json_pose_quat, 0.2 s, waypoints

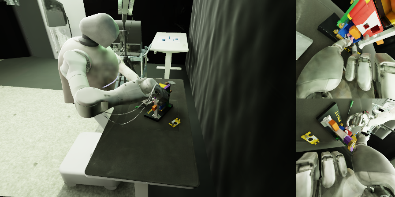R 464 -120 200, -22 54 -82, -95 6 29, 93, tips -67 -41 197, -70 -152 196, -28 -79 96, -7 -84 89, 10 -90 78. L 421 65 55, 87 -48 -8, -48 -88 0, 8, tips -39 85 189, -39 100 189, -25 77 97, -6 79 93, 13 85 83. Camera 473 -1095 816, -6 84 -53, 100 7 0
{"right": {"position": [0.464, -0.120, 0.200], "rotation": [0.097, -0.622, 0.722, 0.287], "gripper": 0.093, "thumb": [-0.067, -0.041, 0.197], "index": [-0.070, -0.152, 0.196], "middle": [-0.028, -0.079, 0.096], "ring": [-0.007, -0.084, 0.089], "little": [0.010, -0.090, 0.078]}, "left": {"position": [0.421, 0.065, 0.055], "rotation": [0.168, 0.713, -0.181, 0.656], "gripper": 0.008, "thumb": [-0.039, 0.085, 0.189], "index": [-0.039, 0.100, 0.189], "middle": [-0.025, 0.077, 0.097], "ring": [-0.006, 0.079, 0.093], "little": [0.013, 0.085, 0.083]}}

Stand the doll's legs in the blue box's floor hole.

{"right": {"gripper": 0.095, "thumb": [-0.067, -0.042, 0.197]}, "left": {"position": [0.424, 0.063, 0.057], "rotation": [0.167, 0.713, -0.181, 0.657], "gripper": 0.000, "middle": [-0.026, 0.077, 0.097]}}
